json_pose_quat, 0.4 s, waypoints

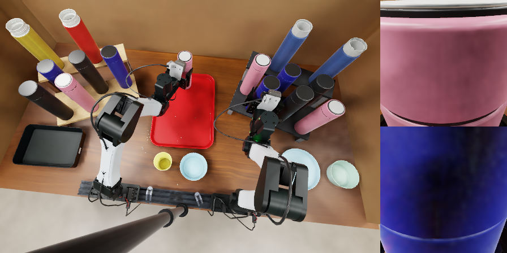R 430 -314 211, 98 -19 -7, -19 -98 0, 93. L 566 21 147, 92 -38 -9, -38 -92 0, 64. Camera 16 -48 866, 34 2 -94, 10 -99 2
{"right": {"position": [0.430, -0.314, 0.211], "rotation": [0.063, 0.730, -0.072, 0.677], "gripper": 0.093}, "left": {"position": [0.566, 0.021, 0.147], "rotation": [0.133, 0.723, -0.143, 0.663], "gripper": 0.064}}

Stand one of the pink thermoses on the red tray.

{"right": {"position": [0.429, -0.314, 0.210], "rotation": [0.064, 0.730, -0.072, 0.676], "gripper": 0.051}, "left": {"rotation": [0.132, 0.723, -0.142, 0.663], "gripper": 0.093}}
